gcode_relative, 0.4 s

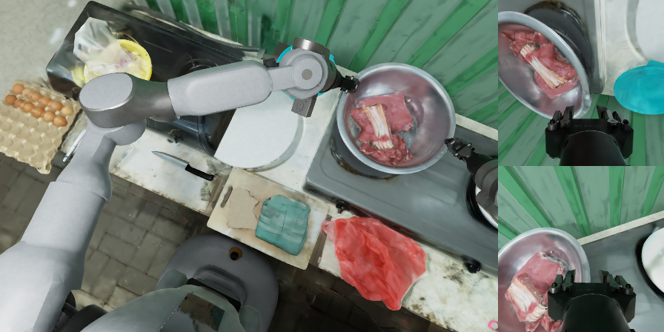R 659 -402 249, 59 7 -81, -23 -94 -24, 47. L 708 -92 251, 53 -40 -75, 16 92 -37, 47. Camera 237 -18 988, 20 10 -97, 42 -91 0

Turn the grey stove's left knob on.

T1 G91 G1 X-54.5 Y-3.3 Z13.8 A-0.1 B0.0 C0.1 S46.4
T2 G91 G1 X-31.7 Y38.1 Z20.7 A0.0 B0.0 C0.0 S48.0
